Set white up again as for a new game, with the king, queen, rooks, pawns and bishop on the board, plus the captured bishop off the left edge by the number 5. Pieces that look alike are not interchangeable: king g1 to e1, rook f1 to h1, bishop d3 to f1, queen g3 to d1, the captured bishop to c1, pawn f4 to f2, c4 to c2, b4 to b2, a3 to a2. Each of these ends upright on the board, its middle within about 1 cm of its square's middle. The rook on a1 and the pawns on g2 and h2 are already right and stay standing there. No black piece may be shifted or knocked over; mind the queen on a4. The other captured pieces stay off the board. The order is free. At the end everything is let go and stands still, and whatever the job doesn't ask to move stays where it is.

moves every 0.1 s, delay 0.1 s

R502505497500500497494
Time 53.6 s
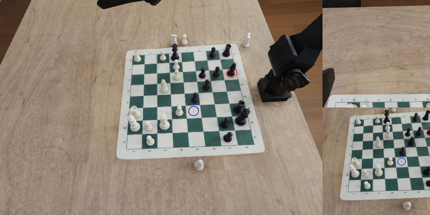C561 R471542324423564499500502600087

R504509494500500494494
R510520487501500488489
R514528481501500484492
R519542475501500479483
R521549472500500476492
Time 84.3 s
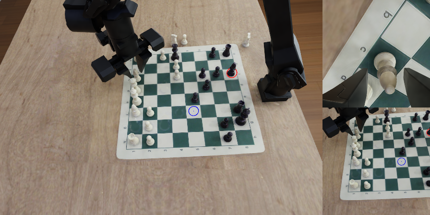C561 R468612341503600499582498558030

R518472500500495500500
R537481500500493500500
R552492500500492500500
R558504499500492499500
R554507500500492500500
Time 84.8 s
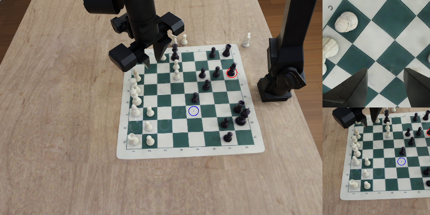C561 R487605341504600499574498567030

R536512500500494500500
R519513500500497500500
R506508499
R501503500
hold
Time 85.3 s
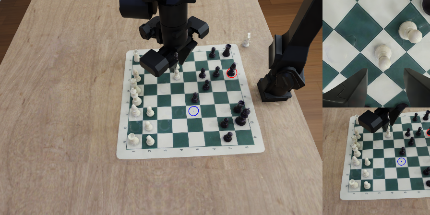C561 R497609341504600499571498571030

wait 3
R500506500
R501513501
R502517500
R501517500
R501513499
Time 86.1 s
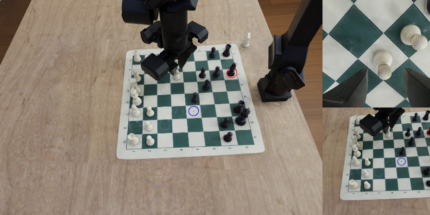C561 R497614341503600499571499571030

R501508499
R500503500500499500477
R500501500500500500477
R500501500500500500490
hold
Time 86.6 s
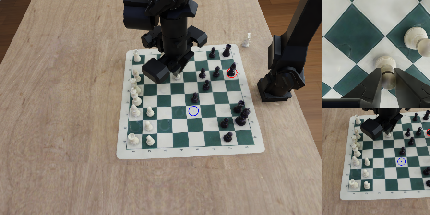C561 R497616341503600499570499571008

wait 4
R498494500
R496488500
R478485500
R463487500
R457495501
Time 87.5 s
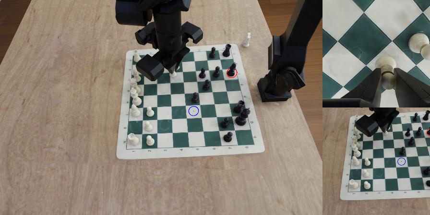C561 R489612341503600499570499571008

R461503501
R474509500
R486511500
R495509500
R497505501
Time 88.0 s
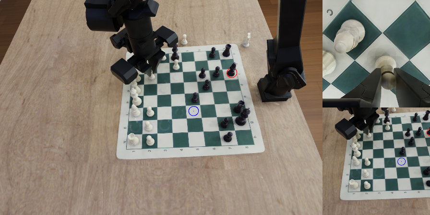C561 R478616341504600499570498571008

hold
hold
hold
hold
R500499500500500500522
R500500500500500500522
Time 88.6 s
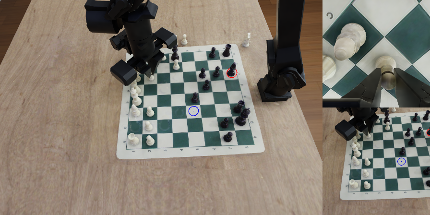C561 R478616341504600499570498571016

R499499500500500500514
R499498501
R500489500500501500500
R501481500500502500500
R509479504500506500500
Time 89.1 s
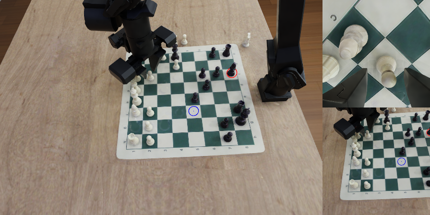C561 R477612341503600499571498570030

R518481509500509500500
R536491518500514500500
R550498523500516500500
R542505520500513500500
R527506513500508500500
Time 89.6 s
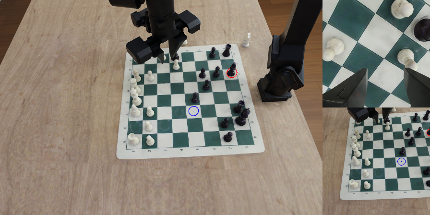C561 R494608349503600498585498553030

R511504505500503500500
R503501502
hold
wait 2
R501507499
R500512499
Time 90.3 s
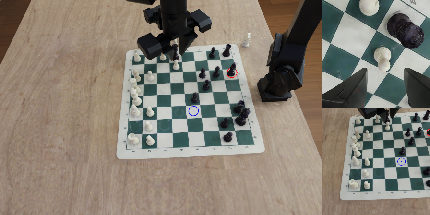C561 R497609350503600498586498550030

R499515499
R499516499
R499512500
R499507500
R500503500500500499476
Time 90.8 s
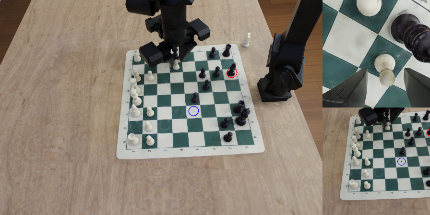C561 R497616350503600498586498551030

R500502500500500500476
R499500500500500500490
hold
hold
hold
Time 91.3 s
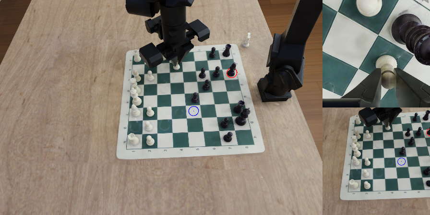C561 R497616350503600498586498551008

hold
R497494500
R495488500500498500500
R478486501500493500500
R463487502500488500500
R458495502500487501500
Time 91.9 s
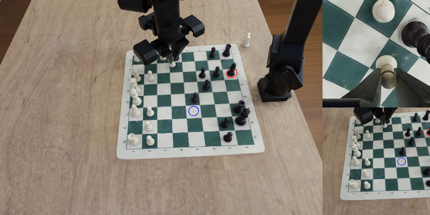C561 R489612350503600498582498558008

R461503502500487501500
R475509500500490500500
R486511500500492500500
R495509499500495500500
R497505500
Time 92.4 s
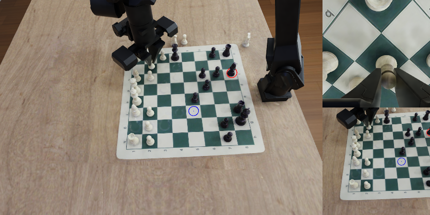C561 R478615351503600498571499570008

R499502501
hold
hold
hold
R500500499500499500522
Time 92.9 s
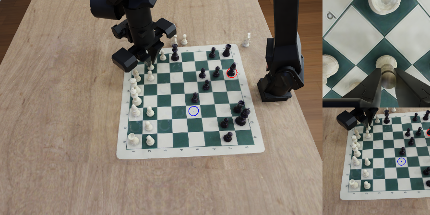C561 R478616351503600499571499571008

R500500500500499500522
R500499500500500500513
hold
R500492500500499499500
R501485501500497500500
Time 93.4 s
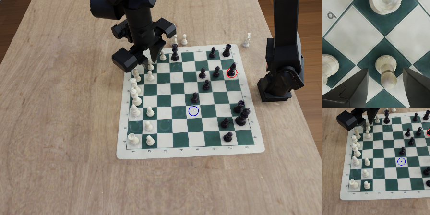C561 R477615351503600499570499571029

R505476505500494500500
R511471509500491500500
R518481520500487500500
R525495526500484500500
R521507521500487500500
